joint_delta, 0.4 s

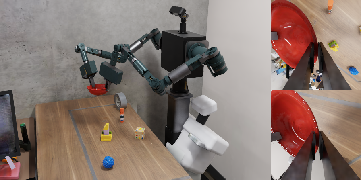R joints -32 95 91 -51 27 114 -6, 591 -134 282, -14 45 -88, 30 -83 -48, 5. L joints -145 -104 148 -79 -38 99 76, 524 -7 298, 18 -24 -95, -54 79 -30, 6. Camera 944 1675 914, -32 -88 -34, -94 34 0

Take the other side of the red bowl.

R498500501498499500493536 L501498503499506503511494
